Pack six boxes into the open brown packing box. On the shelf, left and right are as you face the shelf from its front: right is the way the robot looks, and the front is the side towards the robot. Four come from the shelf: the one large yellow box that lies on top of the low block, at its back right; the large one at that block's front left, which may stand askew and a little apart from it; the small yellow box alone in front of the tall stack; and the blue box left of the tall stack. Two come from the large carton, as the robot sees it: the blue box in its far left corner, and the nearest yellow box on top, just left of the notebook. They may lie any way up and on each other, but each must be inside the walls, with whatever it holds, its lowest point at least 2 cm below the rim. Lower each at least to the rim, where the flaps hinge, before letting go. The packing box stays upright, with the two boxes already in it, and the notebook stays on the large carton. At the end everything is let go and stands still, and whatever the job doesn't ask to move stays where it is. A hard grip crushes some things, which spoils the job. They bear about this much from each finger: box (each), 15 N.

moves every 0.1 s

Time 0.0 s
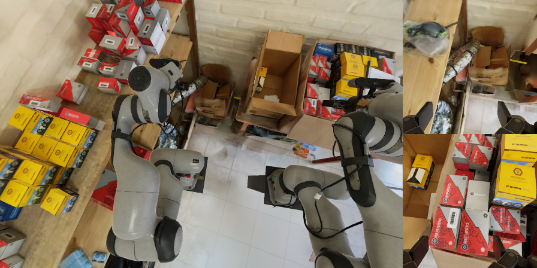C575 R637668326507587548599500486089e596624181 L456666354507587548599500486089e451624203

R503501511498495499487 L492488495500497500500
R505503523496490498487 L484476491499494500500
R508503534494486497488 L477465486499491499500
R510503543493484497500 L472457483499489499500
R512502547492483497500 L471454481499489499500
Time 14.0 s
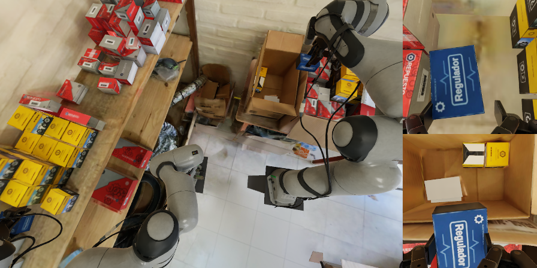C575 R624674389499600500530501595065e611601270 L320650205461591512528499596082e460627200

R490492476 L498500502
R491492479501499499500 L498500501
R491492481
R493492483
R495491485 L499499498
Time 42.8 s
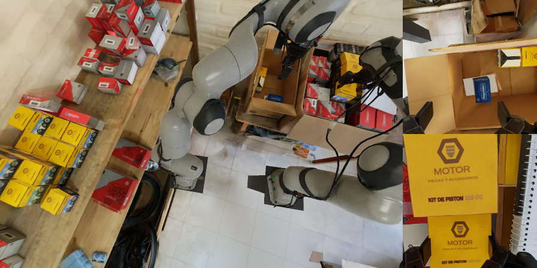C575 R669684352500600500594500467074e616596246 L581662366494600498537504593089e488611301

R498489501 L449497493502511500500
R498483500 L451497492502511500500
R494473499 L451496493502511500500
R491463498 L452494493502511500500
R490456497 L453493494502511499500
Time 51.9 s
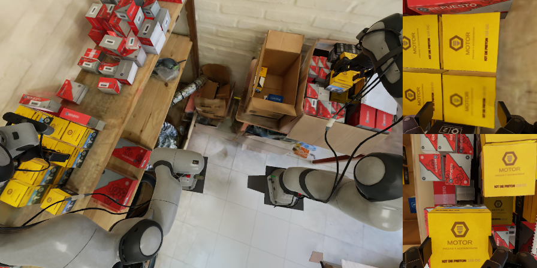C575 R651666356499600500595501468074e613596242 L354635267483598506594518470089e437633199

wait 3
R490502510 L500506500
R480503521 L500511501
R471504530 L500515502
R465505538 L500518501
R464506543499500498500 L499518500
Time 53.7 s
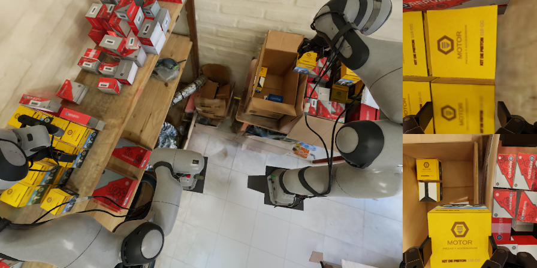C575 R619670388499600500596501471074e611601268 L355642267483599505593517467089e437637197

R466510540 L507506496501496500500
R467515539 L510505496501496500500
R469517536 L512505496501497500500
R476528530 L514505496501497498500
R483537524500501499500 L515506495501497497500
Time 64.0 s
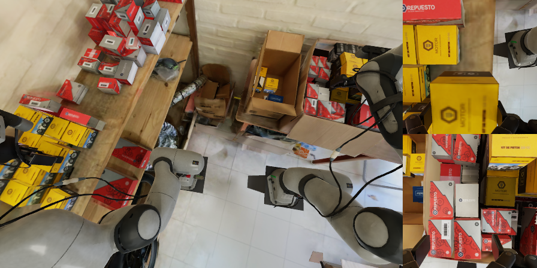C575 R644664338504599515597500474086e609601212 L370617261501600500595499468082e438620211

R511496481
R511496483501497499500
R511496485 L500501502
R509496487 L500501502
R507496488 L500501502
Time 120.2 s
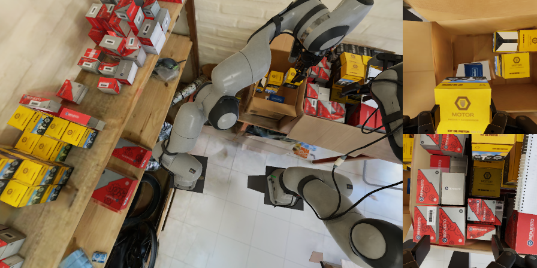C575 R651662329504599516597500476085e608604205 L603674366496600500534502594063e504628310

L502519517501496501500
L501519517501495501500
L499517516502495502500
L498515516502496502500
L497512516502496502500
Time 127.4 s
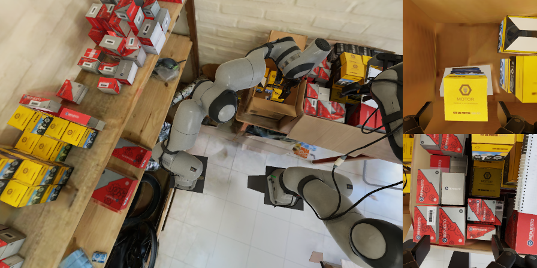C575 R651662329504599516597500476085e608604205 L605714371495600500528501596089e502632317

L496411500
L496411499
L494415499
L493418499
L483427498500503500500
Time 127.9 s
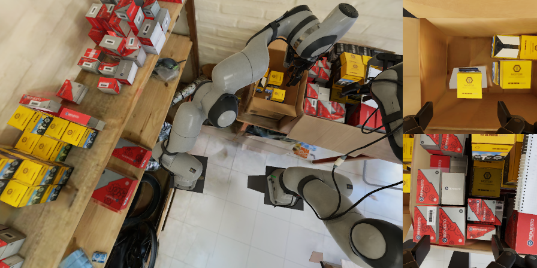C575 R651662329504599516597500476085e608604205 L601682371494600501528501596089e502627312

L474433497
L465451494
L457464492501503501500
L452476492501503502500
L446485489502503504500
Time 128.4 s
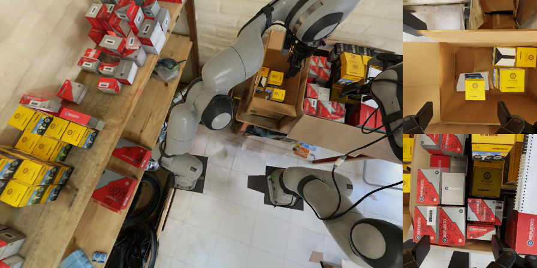C575 R651662329504599516597500476085e608604205 L590665370494600500529502596089e496620308

L445491488502502503500
L446494487503502503500
L444495487503502503500
L443495487503502503500
L444495487503502502500
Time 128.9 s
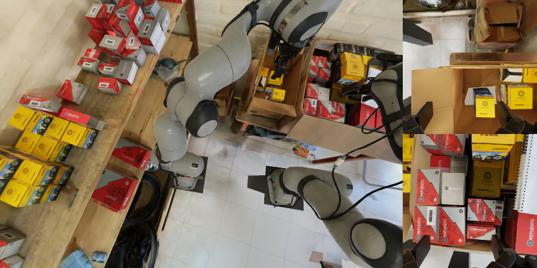C575 R651662329504599516597500476085e608604205 L573661366491600500530503595089e483608298

L444494488504502502500
L444493488504501502500
L444492489504501502500
L444490490504501501500
L444489491504501501500
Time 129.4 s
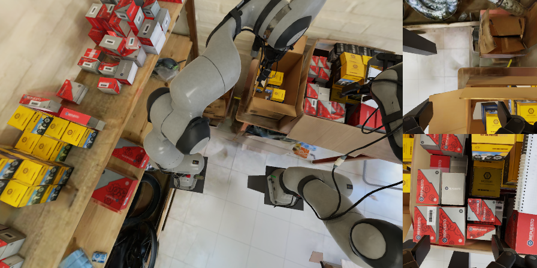C575 R651662329504599516597500476085e608604205 L555659362487599501531504595089e475600283

L445488492504500500500
L445486491504500500500
L445485491504501500500
L446485490503501500500
L446484489503501499500e484496450
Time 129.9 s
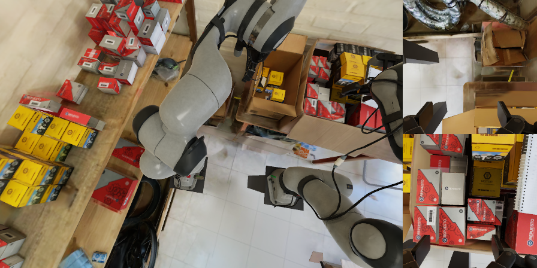C575 R651662329504599516597500476085e608604205 L538654360484599503531502595089e471597269

L446483488502501499500e484498452
L447483487502501499500
L449482485
L450482484502501499500
L451483484
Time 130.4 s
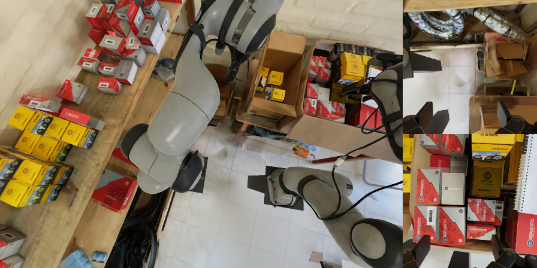C575 R651662329504599516597500476085e608604205 L520648357481598504531502595089e468597257

L450483484502501499500
L449483485
L449484486502502499500
L448484486502502499500
L447483487503502499500
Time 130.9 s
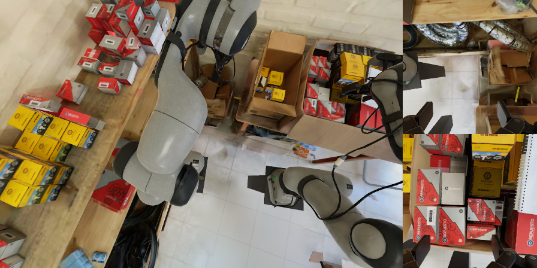C575 R651662329504599516597500476085e608604205 L504643353480598504531503595089e465598248

L447483487503502500500
L445483488503502501500
L444483487503502501500
L446484488503502501500
L445484488503502501500
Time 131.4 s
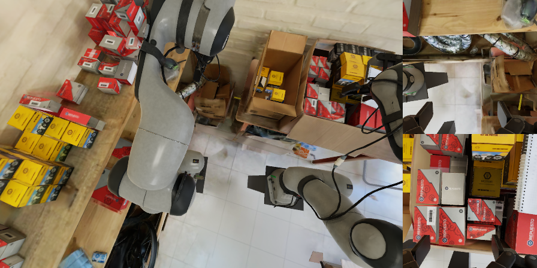C575 R651662329504599516597500476085e608604205 L487637350478598504531503595089e462600240

L445484488503502501500
L446484487503502501500
L446484487503502501500
L446484487503502501500
L447485487503502501500
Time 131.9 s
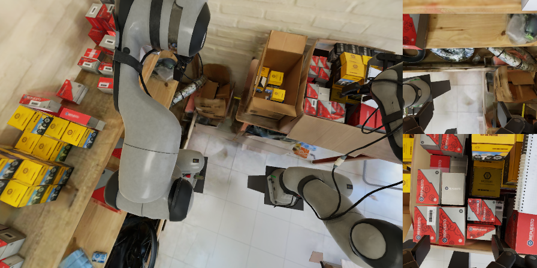C575 R651662329504599516597500476085e608604205 L470631347476597505531502595089e461601235

L447485486503503501500
L447486486503503501500
L448486486503503501500
L448486486503503501500
L448485485502502501500
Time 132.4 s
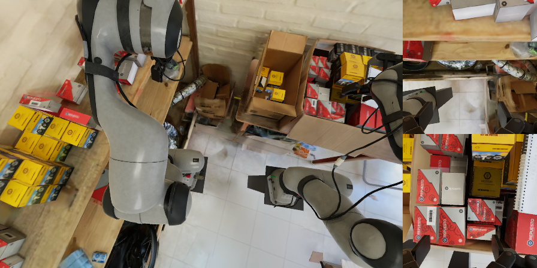C575 R651662329504599516597500476085e608604205 L452625344474596507531502595089e459603231

L449485485502502501500
L449484484502503501500
L449483484503503501500
L450482483503503501500e500507486
L451482481502503501500e500507486
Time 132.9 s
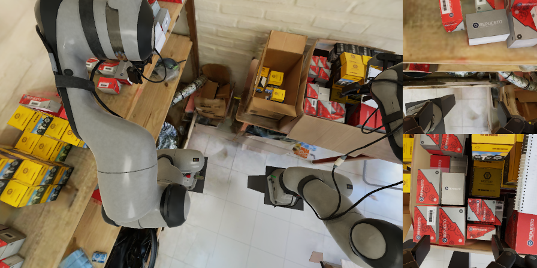C575 R651662329504599516597500476085e608604205 L435620340472596508532501595089e458604228

L451482478502503502500
L452483478502502502500
L453484476502503502500
L453486474502503501500
L454487473502503501500
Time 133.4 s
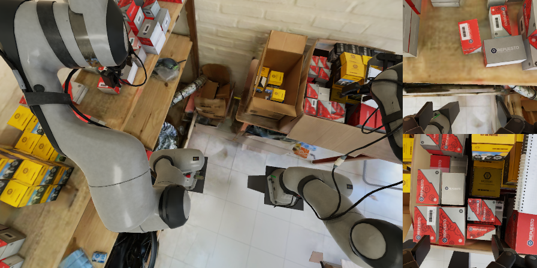C575 R651662329504599516597500476085e608604205 L419615333469595508532502595089e458605226

L454490471503503501500
L454493470503503501500
L456495469503503501500
L455497469502503501500
L455498469502503502500
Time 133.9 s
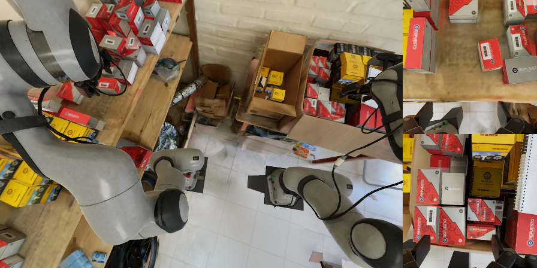C575 R651662329504599516597500476085e608604205 L404612323468594509531502595089e457608222

L456499470502504502500
L456499471503504502500
L455499471503504502500
L455499473503504502500
L455499473504504502500
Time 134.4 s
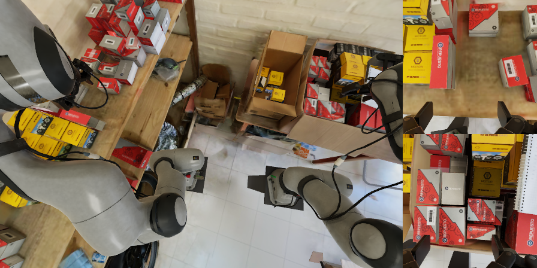C575 R651662329504599516597500476085e608604205 L389611312466594509532503595089e456610218

L454499473504504502500
L455499474504504503500e498509488
L455499474503504503500e498508489
L455498473503504503500
L455498473503504503500
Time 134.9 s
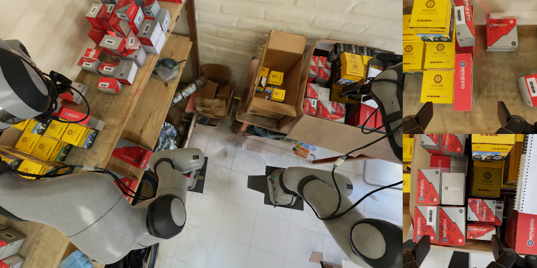C575 R651662329504599516597500476085e608604205 L374610302464593510532502595089e455612216

L455498474503504503500
L454499474503504502500
L455499475503504502500
L453501479503504502500
L450503483503504503500
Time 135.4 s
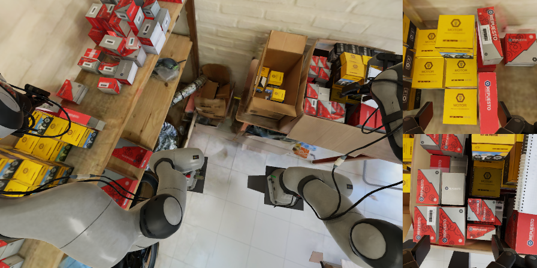C575 R651662329504599516597500476085e608604205 L358610292462592512532501595089e453613215

L450504488503504503500
L449508499502504502500
L448510508501504501500
L450511513500504501500
L460508513499503501500
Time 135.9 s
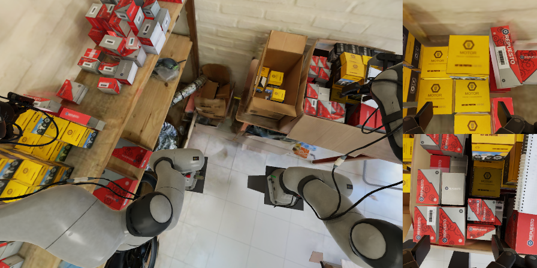C575 R651662329504599516597500476085e608604205 L343613291461591515533499594089e448613216

L465506512
L469504511
L471504509
L473505508
L475505507
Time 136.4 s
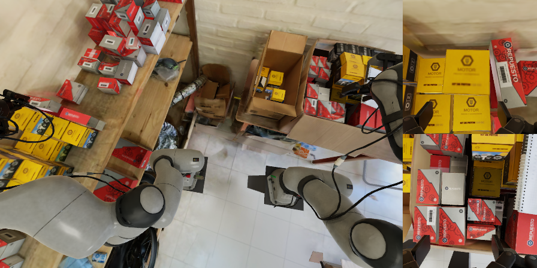C575 R651662329504599516597500476085e608604205 L335615294461591514533500594089e444610220

L478504506
L479503505
L480503505
L481503505
L481504505e494497508
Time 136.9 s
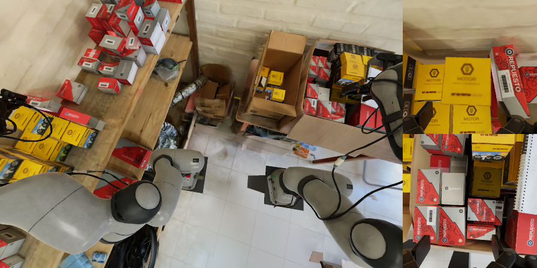C575 R651662329504599516597500476085e608604205 L331616295461591514533500594089e442610222

L484503504e496497507
L487502504
L490501503
L491501503
L491502502
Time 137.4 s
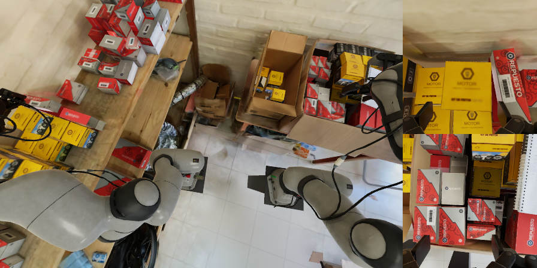C575 R651662329504599516597500476085e608604205 L329616296460591513533501594089e441609223

L492502502
L493502502
L496501503
L499500504
L501500504
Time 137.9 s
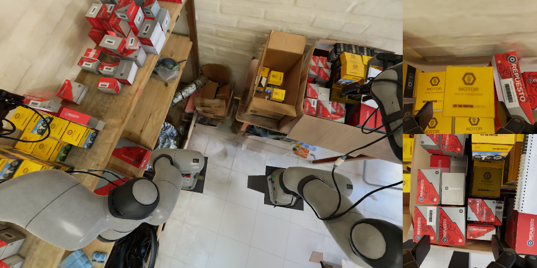C575 R651662329504599516597500476085e608604205 L327617296460591514535501594089e441609224

L502500502
hold
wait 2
L496504501
L492509503
L491511504
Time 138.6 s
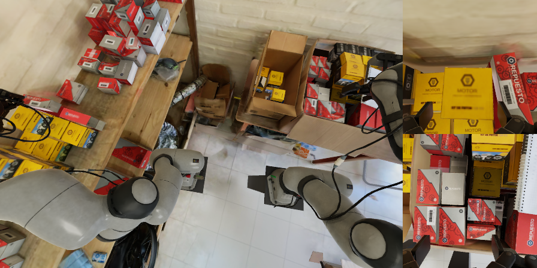C575 R651662329504599516597500476085e608604205 L326617296460591514535500594089e440609224

L492513504
L494513504
L496513504
L495515504
L495518504
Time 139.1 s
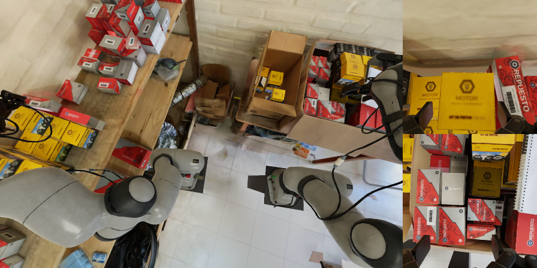C575 R651662329504599516597500476085e608604205 L324621297461591514535500594089e439609225

L495518503
L496518503
L498513502
L499510502
L500506501
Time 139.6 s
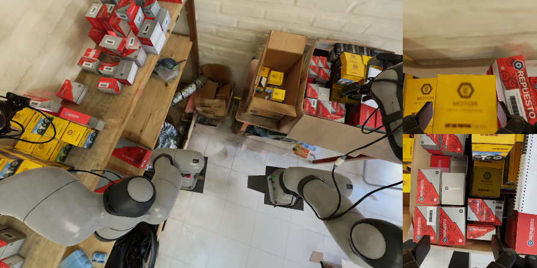C575 R651662329504599516597500476085e608604205 L323625298461591514535500593089e439609224

L500504500
L500504500
L500503500
L500504500500500501492
L500504500500500501492
L500504500500500501492
L500503499
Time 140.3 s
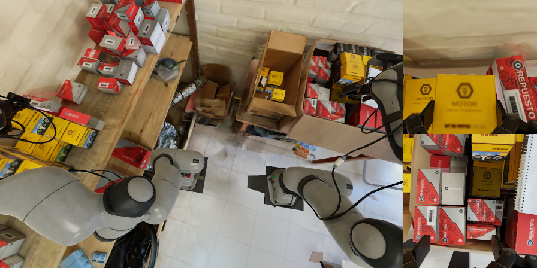C575 R651662329504599516597500476085e608604205 L323625298461591514536500593082e439609224

L500503499
L501503499
L501494497
L501484496
L508469491
L516454487
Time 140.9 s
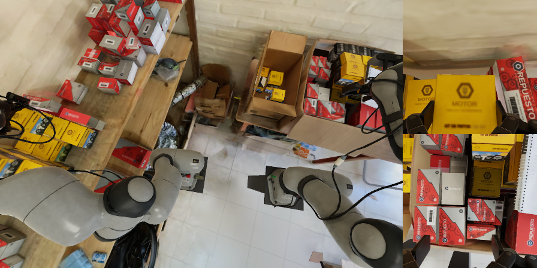C575 R651662329504599516597500476085e608604205 L323623298460591514535501594082e440609224

L531447483
L542446480
L543458482
L537471485
L529482490
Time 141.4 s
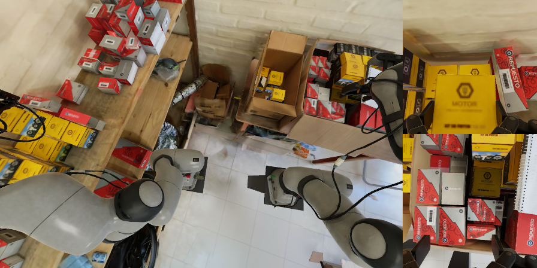C575 R651662329504599516597500476085e608604205 L334609292459590513534502594082e444609223

L523489494502502498500
L520493497502502498500
L519494498501502498500
L520494499
L520494498
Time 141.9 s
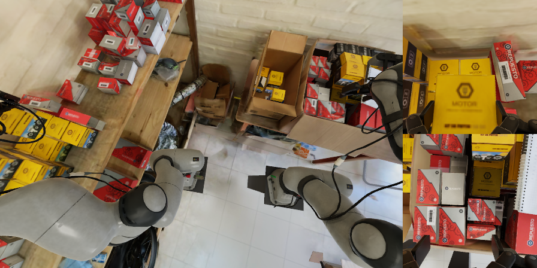C575 R651662329504599516597500476085e608604205 L338607290459590513535502594082e445610221

L520494498
L517495499
L514496500
L512496500
L511497501
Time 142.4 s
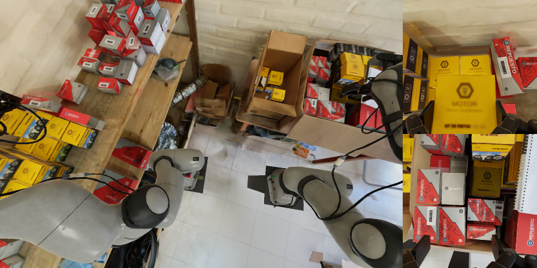C575 R651662329504599516597500476085e608604205 L340606289459590513535502593082e447610220

L510497501
L507498502
L504499502
L502499501
L500500501
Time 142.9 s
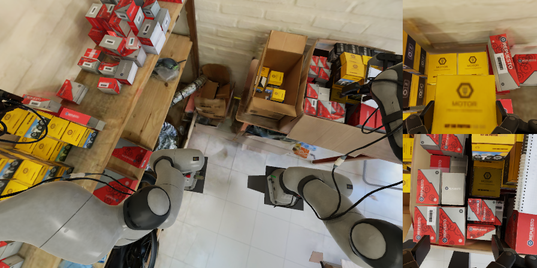C575 R651662329504599516597500476085e608604205 L342606289460591515536501593082e447610219

hold
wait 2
L512501508500502500500
L525502515500505500500
L535503520500508500500
L541506522500509501500
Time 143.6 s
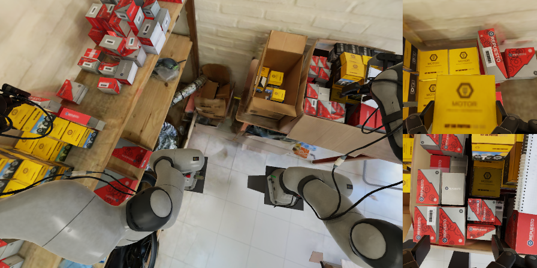C575 R651662329504599516597500476085e608604205 L349605294462591516540501591082e448611219

L543508522500510501500
L542509521501510500500
L542510521501510500500
L542510521501510500500
L541510521500509500500
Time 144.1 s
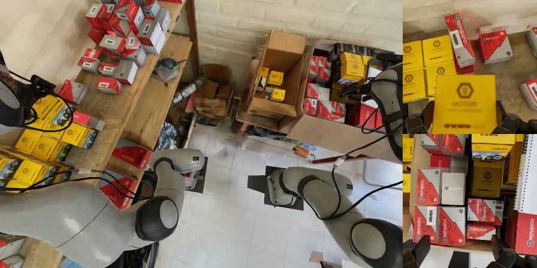C575 R651662329504599516597500476085e608604205 L365607303464591521551500586082e451613214

L541510522500510501500
L541510523500510501500
L540509523501510500500
L540509523501510500500
L540509524501510500500
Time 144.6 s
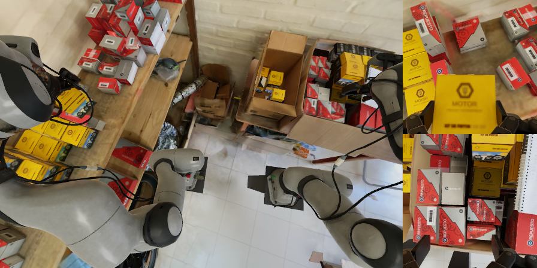C575 R651662329504599516597500476085e608604205 L381609311466591525561501579082e452615212

L540509524501510500500
L541508525501511500500
L541508525501511500500e497505495
L539508525501510500500e497504496
L539508525502510500500
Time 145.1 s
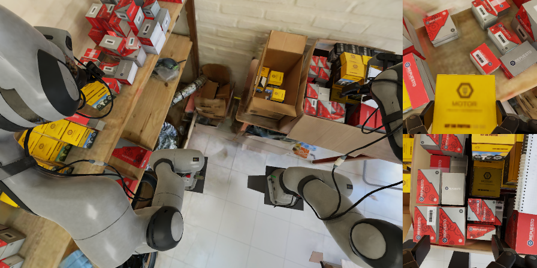C575 R651662329504599516597500476085e608604205 L397611320470591528570502571082e452617210

L538507527502510500500
L538507527502511500500
L538507527502511500500
L539507528502511500500
L538506527502510500500
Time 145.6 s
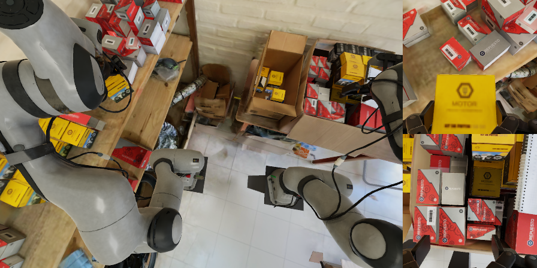C575 R651662329504599516597500476085e608604205 L413613328473591531579502562082e451616211

L539508526502510500500
L539510526502510499500
L538511525502510499500
L538513524502510499500
L539514522502510500500
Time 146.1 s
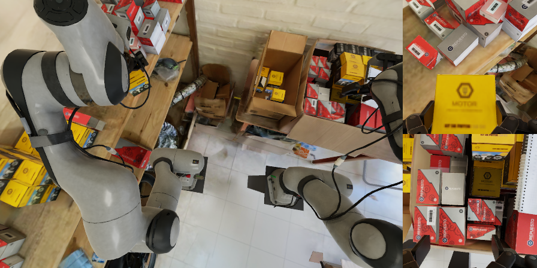C575 R651662329504599516597500476085e608604205 L429617336478591535586501552082e449616211

L539514521501510500500
L541514519501510499500
L542513517502510499500
L541513517502510499500e497500501
L541513516502510499500e497499501
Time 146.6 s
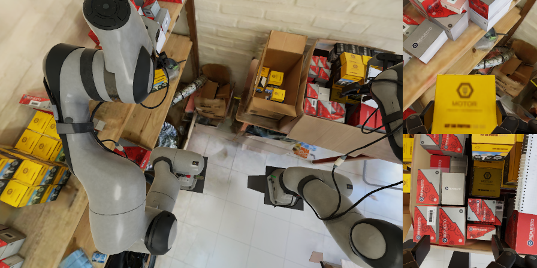C575 R651662329504599516597500476085e608604205 L446622341482591537591501541082e448616212

L541513515501510499500
L540513515501510500500
L542513516501511499500
L543513517501511499500
L542512517501510499500
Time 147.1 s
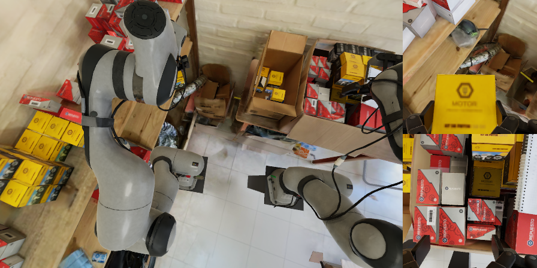C575 R651662329504599516597500476085e608604205 L463627344487591540596501529082e447616212

L543512518501510499500
L544512520500510499500
L544512521500510499500
L544513522499510499500
L545513522499510499500
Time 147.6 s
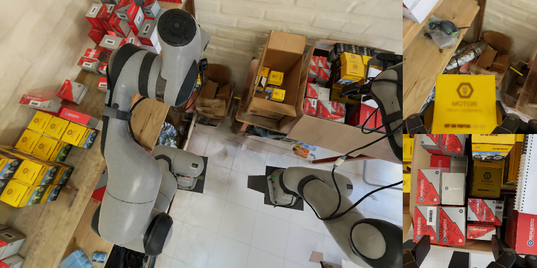C575 R651662329504599516597500476085e608604205 L479632347492590542599501516082e445614215

L544512521499509499500
L545512521500509499500
L546512521500510499500
L545512521499510499500
L546512521499510499500
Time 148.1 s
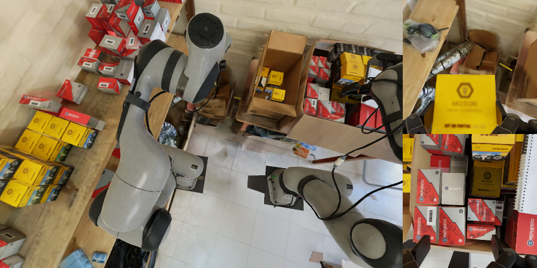C575 R651662329504599516597500476085e608604205 L496637351497590543600502504082e445610220

L546512521499510499500
L546511521499510499500
L547511521499510499500
L548510521499510499500
L547509522499510498500
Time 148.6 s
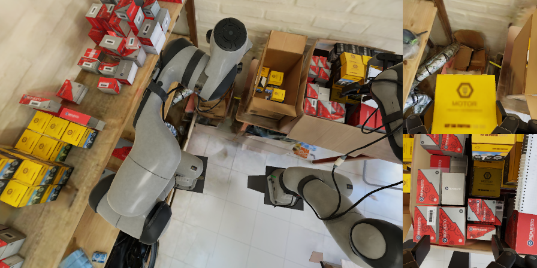C575 R651662329504599516597500476085e608604205 L513642355502590543600502493082e447606227

L548508522499510499500
L549508523499511499500
L549508523499511499500
L550508523498511499500
L550508523498511499500
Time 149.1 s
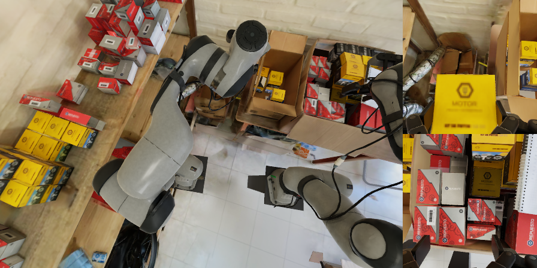C575 R651662329504599516597500476085e608604205 L530647358507590543598501482082e450601236

L549507523498512499500
L550507524499510500500
L550506524499509500500
L550506525499508500500
L550506526499505500500
